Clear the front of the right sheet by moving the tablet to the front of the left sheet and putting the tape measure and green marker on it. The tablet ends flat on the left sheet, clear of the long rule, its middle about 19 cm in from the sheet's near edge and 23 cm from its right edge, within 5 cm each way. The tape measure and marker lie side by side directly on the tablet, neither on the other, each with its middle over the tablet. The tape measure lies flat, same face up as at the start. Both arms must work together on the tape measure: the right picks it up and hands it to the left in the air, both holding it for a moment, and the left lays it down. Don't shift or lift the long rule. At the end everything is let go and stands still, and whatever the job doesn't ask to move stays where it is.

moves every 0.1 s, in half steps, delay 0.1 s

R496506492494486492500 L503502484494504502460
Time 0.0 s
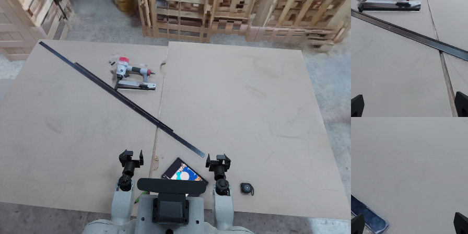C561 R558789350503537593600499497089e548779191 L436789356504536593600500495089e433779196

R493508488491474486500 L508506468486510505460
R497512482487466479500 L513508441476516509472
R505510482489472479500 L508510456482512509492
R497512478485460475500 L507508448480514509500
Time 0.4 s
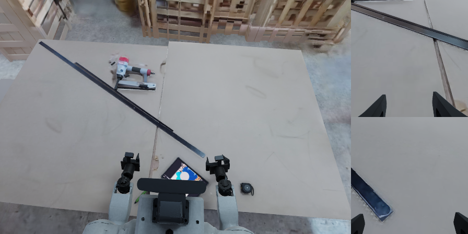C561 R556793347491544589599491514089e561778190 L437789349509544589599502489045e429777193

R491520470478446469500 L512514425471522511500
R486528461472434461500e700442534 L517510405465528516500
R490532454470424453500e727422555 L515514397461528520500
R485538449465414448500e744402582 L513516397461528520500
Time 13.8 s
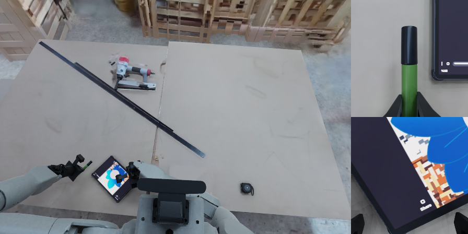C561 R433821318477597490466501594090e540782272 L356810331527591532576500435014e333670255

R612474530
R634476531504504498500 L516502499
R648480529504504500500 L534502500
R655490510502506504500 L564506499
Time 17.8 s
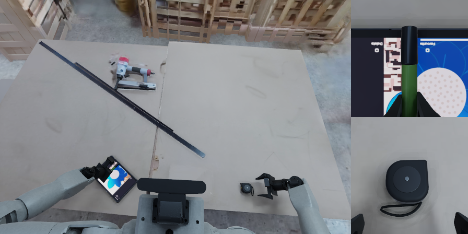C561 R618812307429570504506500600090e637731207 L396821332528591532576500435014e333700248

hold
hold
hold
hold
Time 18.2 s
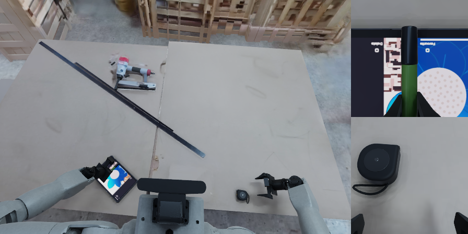C561 R618811307429570504506500600090e637731207 L396821332528591532576500435014e333700248

hold
hold
hold
R485502485500502504500 L500500500500498500540
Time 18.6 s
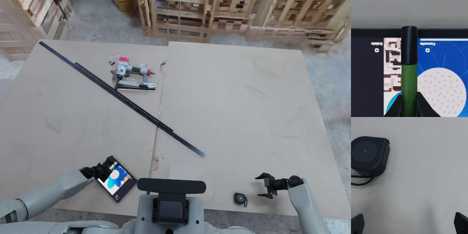C561 R618811307429570504506500600090e637731207 L396821332528591532576500435014e333700248

R469504472501506510500 L500500500500498500540
R439510445501512520500 L498500500500500500540
R416522418502516530500e429552405 L500500500500500500540
R413532412499514528500e415562404 L500468500500500500536
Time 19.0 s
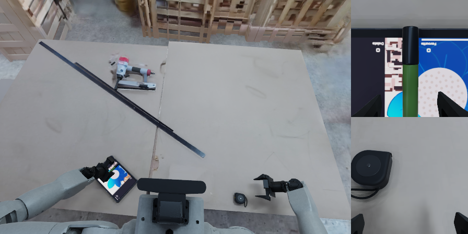C561 R612810303425565509510498600090e633733201 L396821332527591532576500435061e333699248

R416532424501514526500e412562414 L500438500500500500522
R434534455503510518500e429554445 L496418500500502502507
R451542476501506512500e447548475 L488414507
R472538493 L494448502
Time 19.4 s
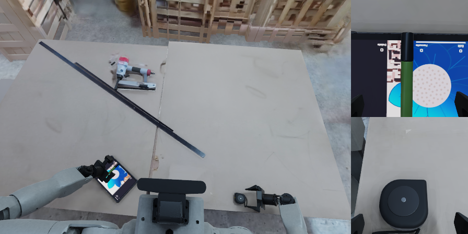C561 R598816291417554514517500599090e621742188 L396811332527591531577499436089e332689251

R486526507 L496478502
R499510510
R498504504e490512501 L502504496
R498504498
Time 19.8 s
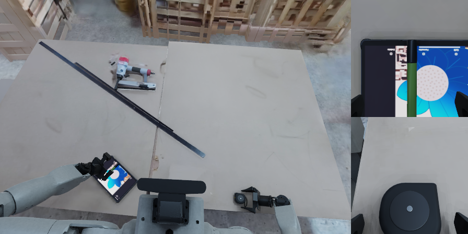C561 R596820291416553515517500598090e617746188 L395805333527591532576501435089e332681253

hold
hold
hold
hold
R500502500500500500460
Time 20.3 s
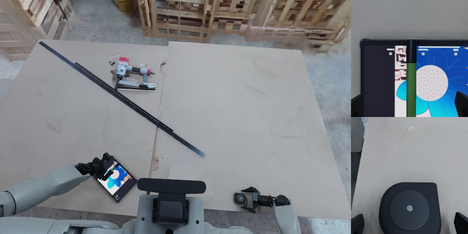C561 R596820291416553515517500598090e617747188 L396805333527591532576501435089e332681253

R502500498500500500460
R502500498500500500460
R500500498500500500460
R500474498500500500460 L516500499500506496500
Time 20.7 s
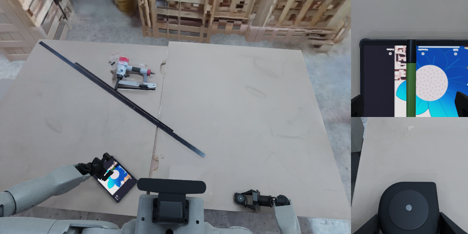C561 R596821291416553515518500598057e617747188 L396805333527591532576501435089e332681253

R500448498500500500460 L532496498502512492500
R459434514e489498481 L556494497503520488500
R411442524e473516485 L570490500507528484500
R372462536 L586490500507532480500
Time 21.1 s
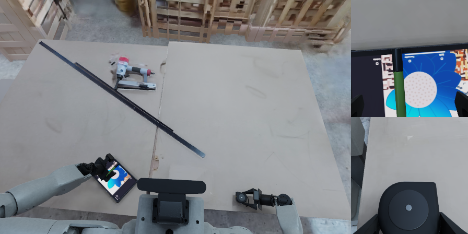C561 R593813292418555514518501598057e616746186 L402805332535589530569497427089e332684252

R360480545 L592490495507534480500
R364488547 L596490495507534480500
R368482553 L596488499507534478500
R369480555e462554534 L596486501509532478500
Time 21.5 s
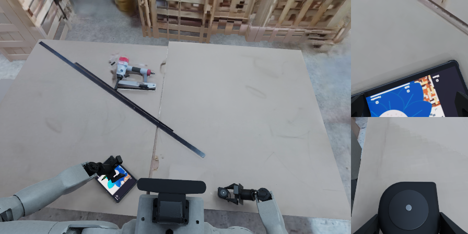C561 R566811299417554513517502598057e610753188 L420803330554582522548492412089e333697250

R367482555e458558540 L596482507511532477500
R365482555 L593484509509532480500
R366482553 L593482511509534478500
R369480555 L595482509509534478500
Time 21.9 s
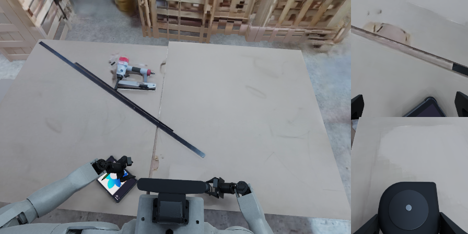C561 R539811307417554513517502599057e602763195 L438801329569572510523491403089e337716248

R369480557 L595482509509532478500
R367480555 L595480513511532477500e553604519
R367480557 L595480513511534477500e559602527
R367480557 L594488507509530480500
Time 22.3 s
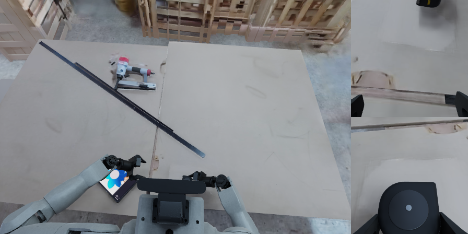C561 R513810315417555513517501599057e591774205 L455798328579561495498494400089e346734251

R369480555 L595492509509526482500
R394482547 L570502504505514490500
R418484538 L546510506
R459490524 L520508505
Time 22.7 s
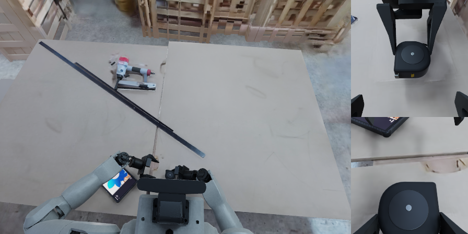C561 R489808323417554514517501599057e578782216 L472798328584552485483500402089e356749256

R489494513e501502514 L504504506
R504498504e510498505 L498500506
R504498502 L498500506
L496500506
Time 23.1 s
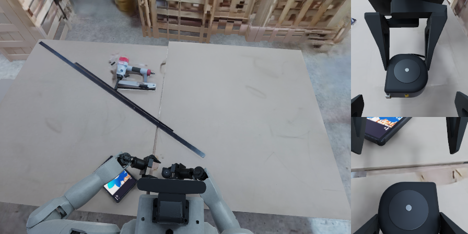C561 R486808325417554515518500598057e575784219 L473799328584552485483500402089e357750256

L496500506
L498498504
hold
hold
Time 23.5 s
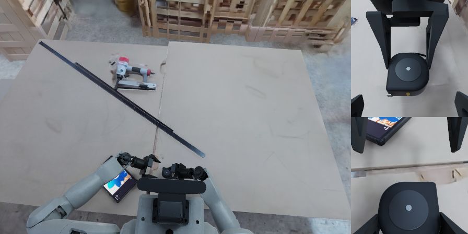C561 R486807326417553515518500598057e576784219 L473799328584553485483500401089e358751256

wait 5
L514516497
L530530495
L540536492
L546532490
L534524496
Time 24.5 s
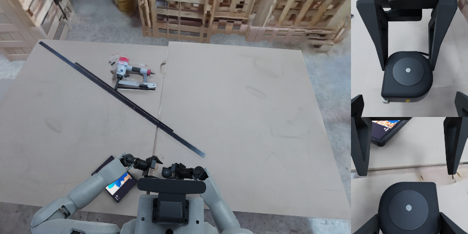C561 R486807326417553515518500598057e576784219 L477805327583553486483500401089e360754256

L524520499
L514510499
L506504502
hold
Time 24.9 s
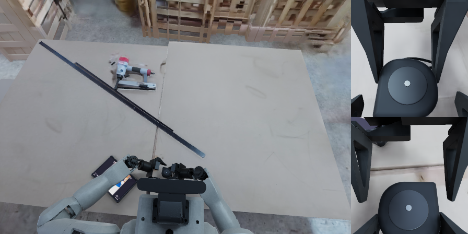C561 R486807326417553515518500598057e576784219 L482808327584553485483500401089e364757257

hold
hold
hold
L504500500500500500460
L504500500500500500460
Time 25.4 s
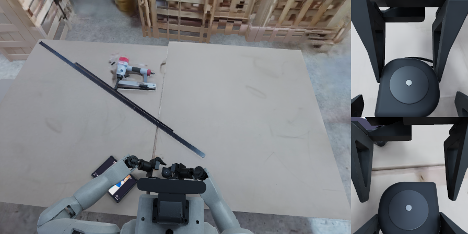C561 R486807326417553515518500598057e576784219 L481808327584553486483500401083e364757257

L504500500500500500460
L504498500500500500460
L504498500500500500460
L502500500500500498460
